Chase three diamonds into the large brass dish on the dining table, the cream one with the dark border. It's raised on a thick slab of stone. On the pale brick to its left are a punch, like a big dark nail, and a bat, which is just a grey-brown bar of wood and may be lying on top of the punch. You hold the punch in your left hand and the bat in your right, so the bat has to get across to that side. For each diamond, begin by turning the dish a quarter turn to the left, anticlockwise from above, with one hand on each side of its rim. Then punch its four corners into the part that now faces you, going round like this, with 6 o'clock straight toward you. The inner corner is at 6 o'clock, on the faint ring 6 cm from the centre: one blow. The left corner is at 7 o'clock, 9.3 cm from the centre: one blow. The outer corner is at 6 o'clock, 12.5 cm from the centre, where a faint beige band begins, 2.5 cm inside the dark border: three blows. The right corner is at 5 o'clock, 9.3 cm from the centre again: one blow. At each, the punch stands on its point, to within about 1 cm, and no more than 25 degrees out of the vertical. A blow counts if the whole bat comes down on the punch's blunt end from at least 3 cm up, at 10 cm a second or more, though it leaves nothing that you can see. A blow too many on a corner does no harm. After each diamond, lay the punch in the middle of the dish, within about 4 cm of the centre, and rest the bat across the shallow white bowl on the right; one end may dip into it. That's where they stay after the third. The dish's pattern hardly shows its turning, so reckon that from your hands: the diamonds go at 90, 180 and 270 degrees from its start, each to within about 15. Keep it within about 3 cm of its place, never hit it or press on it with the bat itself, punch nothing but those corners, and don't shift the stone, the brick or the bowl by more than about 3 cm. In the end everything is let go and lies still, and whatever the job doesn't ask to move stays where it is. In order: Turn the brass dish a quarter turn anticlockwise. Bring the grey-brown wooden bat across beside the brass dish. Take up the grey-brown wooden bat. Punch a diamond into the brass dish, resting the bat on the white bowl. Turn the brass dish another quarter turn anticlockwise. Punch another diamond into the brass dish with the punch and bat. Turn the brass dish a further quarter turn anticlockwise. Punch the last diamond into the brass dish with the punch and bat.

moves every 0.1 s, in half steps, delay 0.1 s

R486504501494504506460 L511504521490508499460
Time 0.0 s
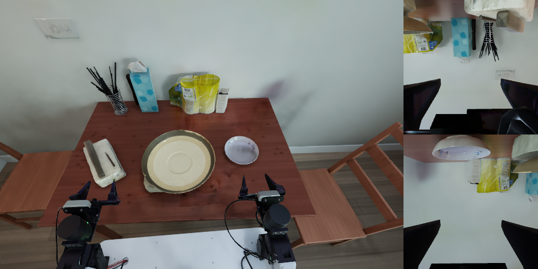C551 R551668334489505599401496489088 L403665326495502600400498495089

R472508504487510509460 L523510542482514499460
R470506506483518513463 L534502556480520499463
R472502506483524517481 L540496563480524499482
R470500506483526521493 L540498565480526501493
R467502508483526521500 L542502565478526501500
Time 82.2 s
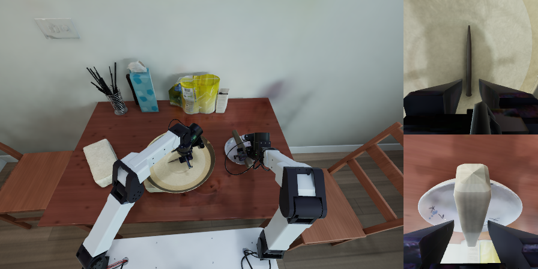C551 R553694378485579560403501475048 L474692371488596526460471587024

R502508494 L494506494
R502506496 L496504496
R502504496 L498504498
hold
hold
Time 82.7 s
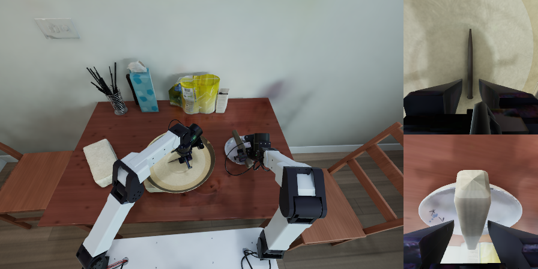C551 R553695377486579559403501475048 L473693370487596525460472587024

hold
hold
R501478492 L500482500
R501456486 L498466500
R491440479502506502500 L488458503498496494500
R484438475502510504500 L477460509497492488500
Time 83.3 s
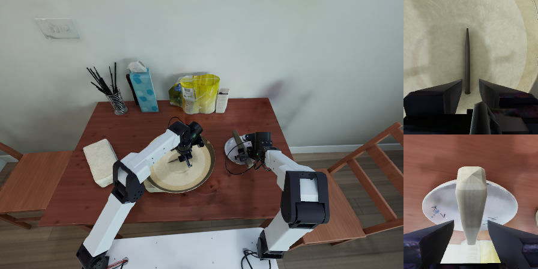C551 R553690375486579559403501476048 L473689370488596525459472587024

R466450470499518508489 L469470516495488478513
R454460469499526512489 L465476520498486472513
R446468466499532514493 L468480524498486470507
R446474466499534516500 L472482526500486470500
R446480464499536516500 L474486522498486470500
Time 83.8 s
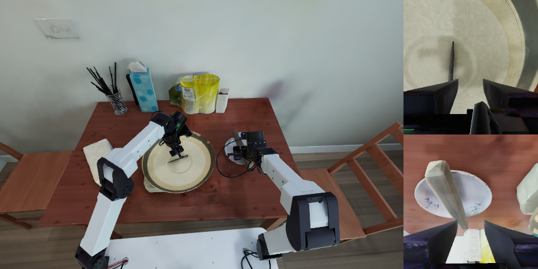C551 R543679368490578562401495490037 L464684374502598521446483582036

R446486462499538514500 L472484524500486468500
R446492460501538514500 L472486524500486468500
R449496459501538514500 L472486524500486468500
R449498459501538516500 L472488524498486468500
R451500459501538516500 L472488526498484468500
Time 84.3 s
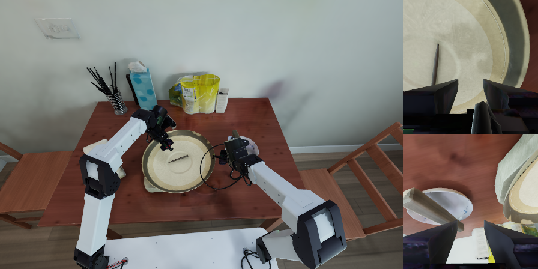C551 R529677358498578563402484515037 L455682380521596520434499575036

R451504459501538514500 L472488524500484468500
R451506459501538512500 L472490524500486468500
R451506459503540514500 L472490526500486468500
R454504461503538514500 L474490524500486470500
R475500476503526508500 L487490515499492480500
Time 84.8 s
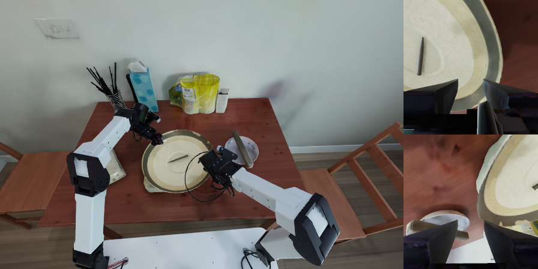C551 R515679348506578562412475540037 L446682385540589522426517565036

R481500481504524506500 L491490513501494482500
R477500478504522506500 L491492513501494480500
R475502476502522506500 L487496515499492480500
R485500483502518504500 L489496513501494486500
R489498487502514504500 L495498510501496488500
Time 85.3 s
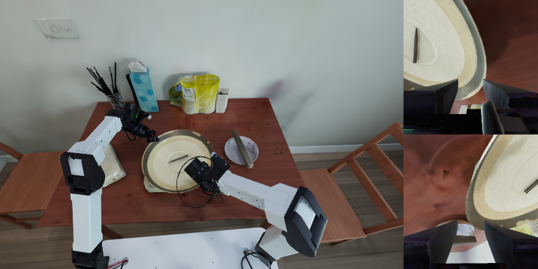C551 R507680342510578561421469553037 L442681388550583525425527560036

R491498489502512502500 L498498506501496490500
R491498489504512502500 L498498506501496490500
R493498489504510500500 L495496508501496490500
R493496491502510500500 L497494508501498490500
R492496493502510500500 L498494506501498492500
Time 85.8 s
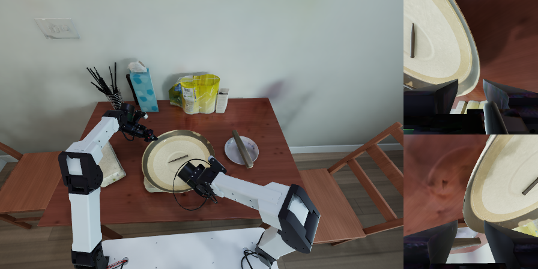C551 R504681339512579561426467558037 L440681390554580526424532557036

R494498494502508500500 L500496506501498492500
R500498496 L502494504
R504496498 L504496504
R504496500 L504498502
R504496500 L504498502
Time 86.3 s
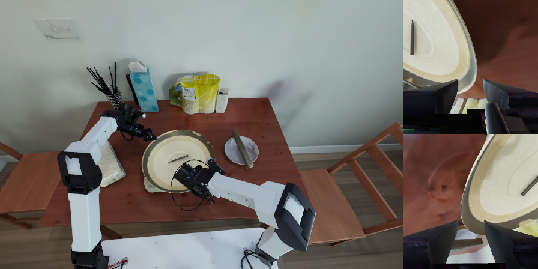C551 R502681338513579560428466561037 L439681390556579527425534556036

R504494500 L504496502
R504496500 L504498500
R504496500
hold
hold
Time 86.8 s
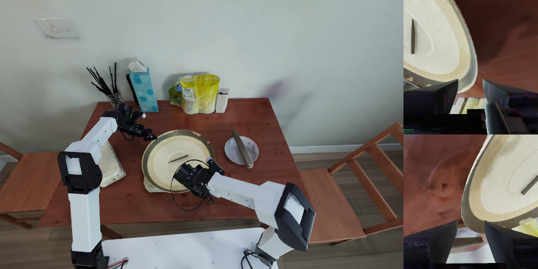C551 R503681338515578560428466561037 L439681391556578527425535556036

hold
hold
R496522502 L504520498
R494542506 L506542496
R492548505 L508542499
R491538507 L506532502
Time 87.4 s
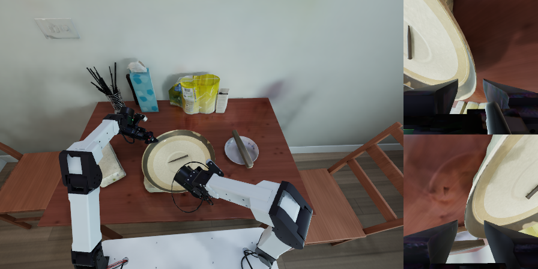C551 R503685338516578560428467561037 L440687389557578526425536556036

R494520506502500502463 L502514504504500502464
R498508504500500502463 L500504502502500502464
R500504502500500502478 L498498502502500502479
R502504500498500500491 L492502505502498504490
R502504500498500500491 L492504505504498506490
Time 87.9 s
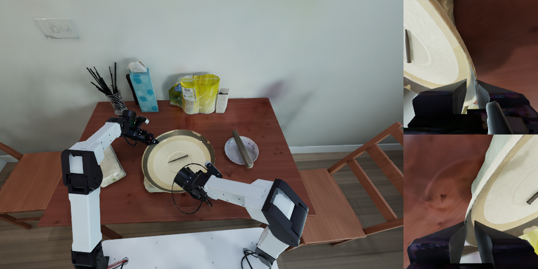C551 R501689339514578561429465561010 L442689389559577526426537557011

R504504500498500500491 L492502505504498506490
R502496498 L494494506
R502488498 L494488506
R508486505498494498491 L488486497502494504490
R515484513500486498491 L482484493504488504490
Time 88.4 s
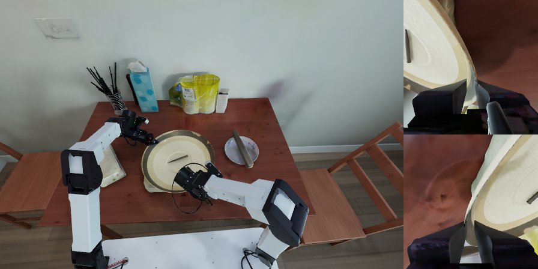C551 R501688339513579560429465561010 L441689388558578525426538555011

R520484527502478496491 L477482484506478502490
R524484538506472496491 L475480482508474503490
R525484548508466495491 L473480478510468503490
R526484556508462495491 L472482472510464503490
R524484562510460495491 L472482470510460503490
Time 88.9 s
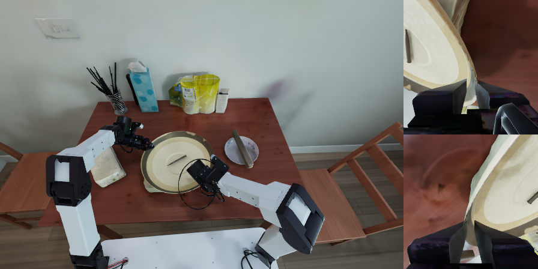C551 R506688345498581559417466544010 L436689379550579536414538535011

R524484566510458495491 L474482468510460503490
R520484567510458495491 L478484467510460503490
R516482569512458495491 L480484465510458503490
R509482571512458495491 L482484465510458503490
R507482573512458495491 L484484463508458505490
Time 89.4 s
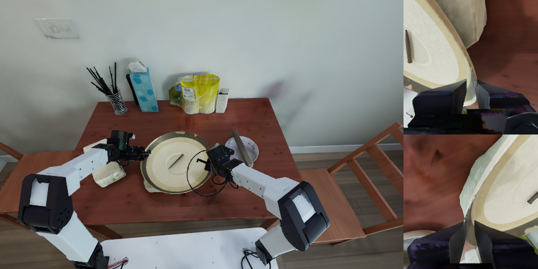C551 R510688356480581555408465518010 L433688368537579549408537509011

R501482572514458495491 L488484463508456505490
R499482572514458495491 L492486461508456505490
R495480572514456495491 L497488460508456505490
R491480572514456497491 L499488460506456502490
R485480569514456497491 L503488458506456504490
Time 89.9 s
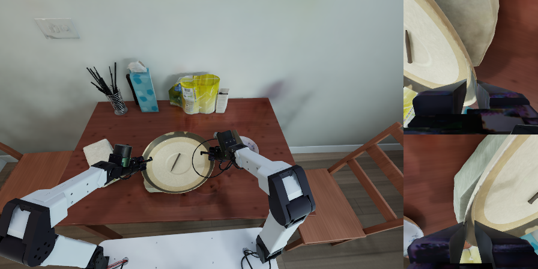C551 R509688370462581546408464487010 L433688355518579559409537479011

R481480569514456497491 L505490458506454504490
R476482567514456499491 L507490456504454504490
R472482562512454499491 L509492454504454504490
R466482560514454499491 L513492455502454502490
R464482556512456501491 L517492457502454502490
